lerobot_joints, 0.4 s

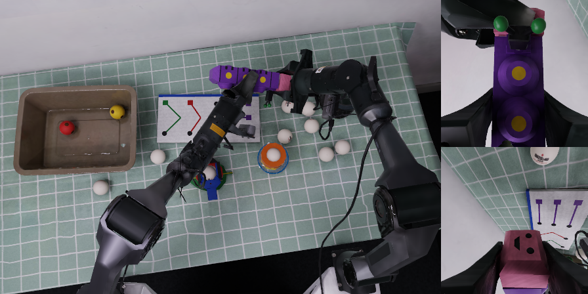R joints 2 108 -83 37 51 85, 450 -186 163, 37 48 -79, -92 29 -25, 40. L joints -40 130 -77 2 -55 109, 464 -108 185, 74 -67 10, 32 22 -92, 49. Camera 123 6 1002, 22 -3 -97, -14 -99 0
{"right_j1.pos": 1.8, "right_j2.pos": 107.6, "right_j3.pos": -83.4, "right_j4.pos": 36.9, "right_j5.pos": 51.4, "right_j6.pos": 84.9, "right_grip.pos": 39, "left_j1.pos": -39.6, "left_j2.pos": 129.8, "left_j3.pos": -76.7, "left_j4.pos": 1.8, "left_j5.pos": -55.0, "left_j6.pos": 109.0, "left_grip.pos": 49}

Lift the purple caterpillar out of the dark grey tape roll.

{"right_j1.pos": 1.8, "right_j2.pos": 107.6, "right_j3.pos": -83.4, "right_j4.pos": 36.9, "right_j5.pos": 51.4, "right_j6.pos": 84.9, "right_grip.pos": 31, "left_j1.pos": -39.6, "left_j2.pos": 129.8, "left_j3.pos": -76.7, "left_j4.pos": 1.8, "left_j5.pos": -55.0, "left_j6.pos": 109.0, "left_grip.pos": 38}
